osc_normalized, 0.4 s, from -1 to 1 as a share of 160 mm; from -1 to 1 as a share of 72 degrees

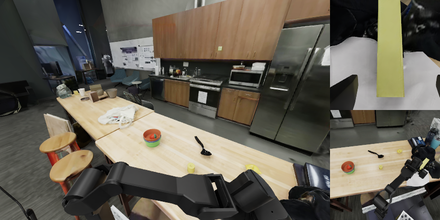R 208 -417 142, 30 -77 -56, -92 -39 4, 62. Camera -45 -255 566, 77 46 -43, 50 -87 -4

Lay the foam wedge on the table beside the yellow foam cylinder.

[0.102, -0.248, -0.257, 0.000, 0.000, 0.000, -0.43]
